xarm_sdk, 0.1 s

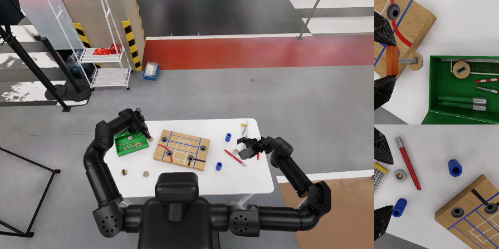R 430 -385 206, 34 25 -91, 79 45 42, 70. L 581 218 157, 9 -22 -97, 93 37 0, 50. Camera -108 -42 1327, 55 -1 -84, -2 -100 -1
right.set_servo_cartesian([429.9, -384.8, 206.4, 155.1, -2.5, 120.5])
right.set_gripper_position(625)
left.set_servo_cartesian([581.4, 218.1, 157.4, -179.9, 13.8, 112.0])
left.set_gripper_position(447)

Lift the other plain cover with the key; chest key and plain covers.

right.set_servo_cartesian([429.8, -384.8, 206.4, 155.1, -2.5, 120.7])
right.set_gripper_position(629)
left.set_servo_cartesian([578.8, 246.4, 164.2, -180.1, 13.8, 111.0])
left.set_gripper_position(68)
